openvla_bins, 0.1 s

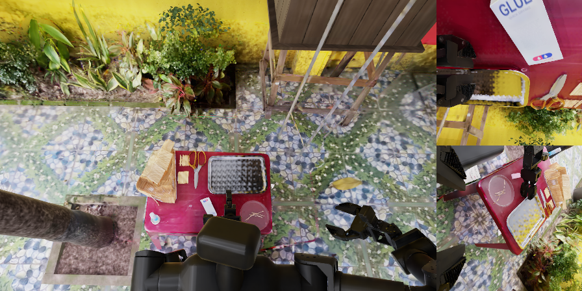R 466 295 1153, -61 -9 79, 59 -71 37, 82. L 53 253 1414, -2 -49 87, 0 -87 -49, 11. Camera 1398, 1 -46 -89

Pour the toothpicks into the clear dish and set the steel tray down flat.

128 128 128 128 128 128 254 128 128 127 128 128 128 65
